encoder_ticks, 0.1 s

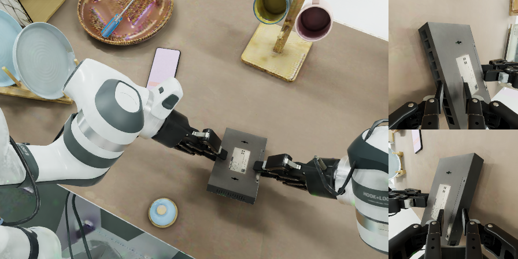R joints 11 -1 11 -142 76 130 -42, 405 -46 79, -5 78 -63, 10 -62 -78, 30. L joints -30 -11 -1 -152 -91 141 39, 392 58 76, 15 -77 -62, 8 -62 78, 30. Camera 155 -4 760, 36 18 -92, 45 -89 0
2172,2034,2169,428,2912,3523,1567,30,1710,1928,2033,323,1010,3657,2489,30

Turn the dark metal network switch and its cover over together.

2158,2080,2157,520,2818,3386,1774,30,1727,1981,2060,421,1150,3506,2275,30
